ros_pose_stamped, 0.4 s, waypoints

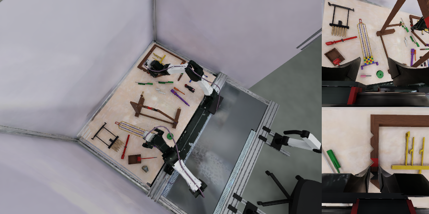R 570 -246 19, 71 0 -71, 0 -100 0, 25. L 244 239 223, 85 -15 -51, -4 -98 22, 89. Camera 128 300 1298, 15 -24 -96, -84 -54 1
right_pose: {position: {x: 0.5703, y: -0.2463, z: 0.0187}, orientation: {x: -0.924, y: -0.001, z: -0.382, w: 0.002}}
right_gripper: {position: 0.0249}
left_pose: {position: {x: 0.2437, y: 0.2387, z: 0.2228}, orientation: {x: 0.869, y: 0.036, z: 0.482, w: 0.106}}
left_gripper: {position: 0.0889}

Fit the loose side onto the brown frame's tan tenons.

right_pose: {position: {x: 0.5676, y: -0.2467, z: 0.0634}, orientation: {x: -0.926, y: 0.001, z: -0.378, w: 0.001}}
right_gripper: {position: 0.0000}
left_pose: {position: {x: 0.2438, y: 0.2386, z: 0.2229}, orientation: {x: 0.869, y: 0.036, z: 0.482, w: 0.106}}
